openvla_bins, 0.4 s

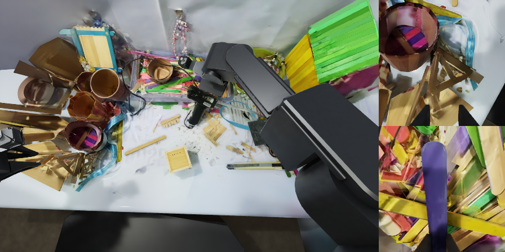R 80 -129 583, 10 5 99, 39 -92 1, 11. L -331 71 403, 31 12 94, 41 88 -24, 22. Camera 603, 1 -27 -96

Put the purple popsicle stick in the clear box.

128 128 128 128 128 128 19 128 128 128 128 128 128 56
